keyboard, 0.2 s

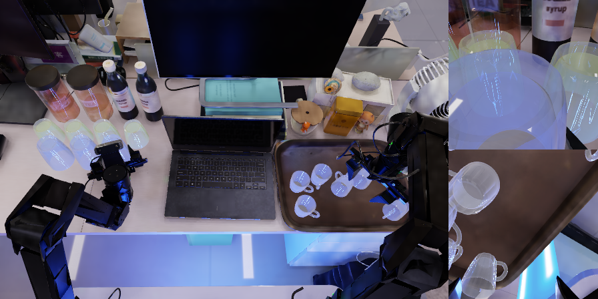R 370 701 303, -9 99 -8, 57 -1 -82, 66. L -310 797 461, -31 24 92, 95 0 32, 70. Camera 847, 2 86 51, 100 -2 0

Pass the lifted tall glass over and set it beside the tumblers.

R> d28 f8 s1 j1 x1 L> r2 z17
